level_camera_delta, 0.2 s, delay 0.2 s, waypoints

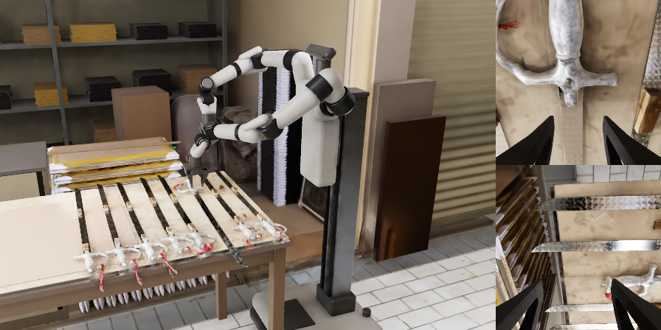R -171 656 2091, 0 100 0, 33 0 -94, 59. L -212 775 1880, -1 100 4, 94 0 33, 41. Camera 819, 0 34 94, 100 0 0

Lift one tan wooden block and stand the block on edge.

R500500500500500500501 L519465478517493499499
